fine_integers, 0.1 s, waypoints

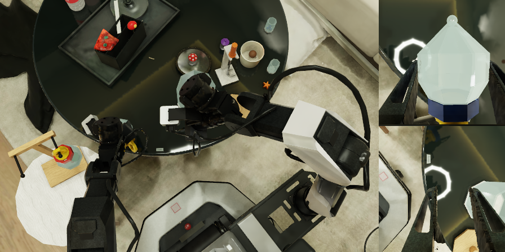R 374 -140 216, 41 41 -82, 81 -57 12, 30. L 505 -1 74, 56 -31 -76, -1 -93 37, 66. Camera 167 -18 992, 23 -17 -96, -59 -81 0
37393,-13999,21559,-24931,-13604,-8629,2977,50472,-112,7422,26452,1500,8192,6599

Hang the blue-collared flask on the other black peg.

37310,-14001,21591,-24972,-13478,-8541,2964,49387,-1748,8131,25627,4000,6716,5152
